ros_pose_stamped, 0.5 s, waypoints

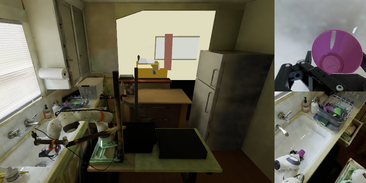R 536 21 29, 2 -58 -82, 100 3 0, 84. Camera -379 1182 1177, 2 -93 -37, -100 -2 0
pose: {position: {x: 0.5365, y: 0.0211, z: 0.0290}, orientation: {x: 0.662, y: 0.685, z: -0.210, w: 0.219}}
gripper: {position: 0.0844}

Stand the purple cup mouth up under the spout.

pose: {position: {x: 0.5345, y: 0.0206, z: 0.0312}, orientation: {x: 0.665, y: 0.682, z: -0.213, w: 0.218}}
gripper: {position: 0.0403}
